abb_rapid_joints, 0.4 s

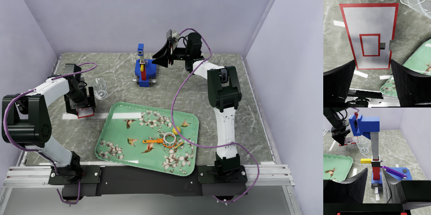R joints 12 131 95 35 -73 0, 496 -20 201, 5 100 0, 100 -5 0, 30. L joints 0 91 57 -41 -3 -13, 291 312 63, 25 6 -97, 24 -97 0, 76. Camera -197 -38 878, 53 -2 -85, -1 -100 1
T_ROB_R: MoveAbsJ [12.3,130.7,95.2,35.4,-73.4,-0.1], vmax, fine, tool0;
T_ROB_R: g_MoveTo 30.4;
T_ROB_L: MoveAbsJ [-0.2,91.3,57.2,-41.3,-2.9,-12.9], vmax, fine, tool0;
T_ROB_L: g_MoveTo 75.7;

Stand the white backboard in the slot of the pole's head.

T_ROB_R: g_MoveTo 30.7;
T_ROB_L: MoveAbsJ [-0.2,90.7,57.5,-42.3,-2.6,-12.5], vmax, fine, tool0;
T_ROB_L: g_MoveTo 62.4;
